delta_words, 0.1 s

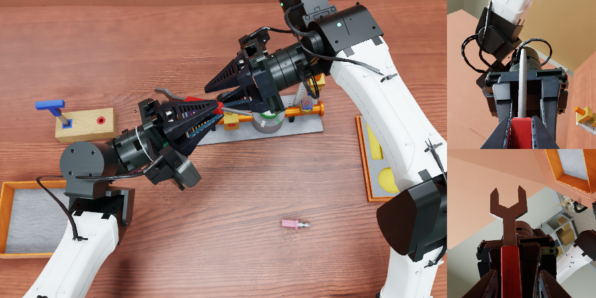R -21 572 296, -92 24 -31, 36 82 -44, 29. L -30 552 263, 90 -18 39, 33 87 -37, 15. Camera 896, -2 94 35, 100 2 0

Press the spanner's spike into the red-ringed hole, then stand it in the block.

R right 16 up 9 away 8 tipaway 4 tipleft 3 L right 1 down 8 near 1 tipnear 3 tipright 1 close 15
